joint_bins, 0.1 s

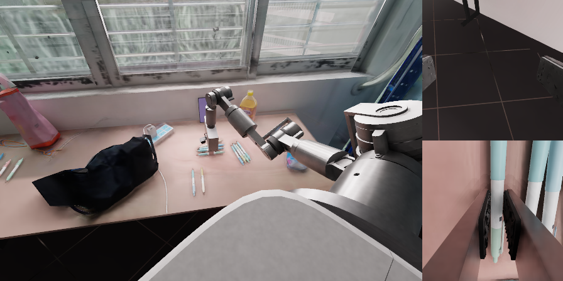R joints 146 -63 -104 -50 27 104 -62, 563 -524 19, 0 1 -100, 82 -58 -1, 11. L joints -81 -89 104 -102 17 46 -20, 558 419 -47, 75 0 -67, 0 -100 -1, 94. Torso joints 311. Base. Head -43 44. Camera 46 -42 780, 53 -49 -69, -68 -73 0

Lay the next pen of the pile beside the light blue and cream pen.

128 128 130 123 127 133 134 12 128 128 128 128 128 128 128 254 128 128 128 128 128 128
